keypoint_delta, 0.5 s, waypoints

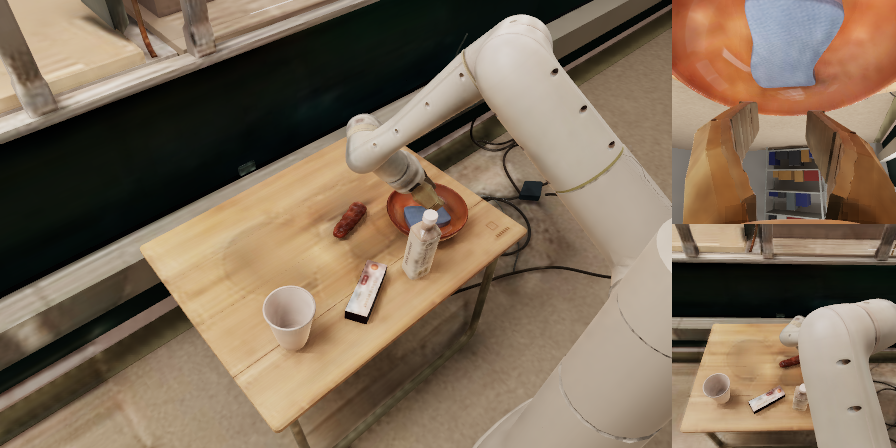R 243 854 899, 66 73 19, -28 0 96, 89. Camera 952, 0 73 69, 100 0 0

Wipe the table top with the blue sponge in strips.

R500563501501499496499499505
